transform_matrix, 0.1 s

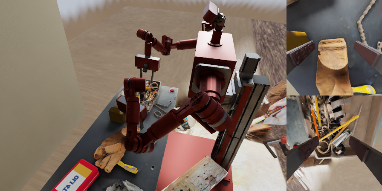R 376 -165 95, 2 8 -100, 100 -9 1, 72. L 343 214 52, -5 -14 -99, -94 35 0, 94. Camera 86 934 865, 21 -75 -63, -96 -27 -1
right matrix: 0.093 0.996 0.017 0.376 0.993 -0.094 0.077 -0.165 0.078 0.010 -0.997 0.095; gripper: 0.072
left matrix: -0.348 -0.936 -0.048 0.343 -0.926 0.351 -0.136 0.214 0.144 -0.003 -0.990 0.052; gripper: 0.094

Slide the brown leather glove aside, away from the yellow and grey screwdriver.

right matrix: 0.094 0.996 0.012 0.375 0.992 -0.094 0.082 -0.162 0.082 0.005 -0.997 0.095; gripper: 0.071
left matrix: -0.348 -0.936 -0.047 0.343 -0.926 0.351 -0.137 0.214 0.145 -0.004 -0.989 0.052
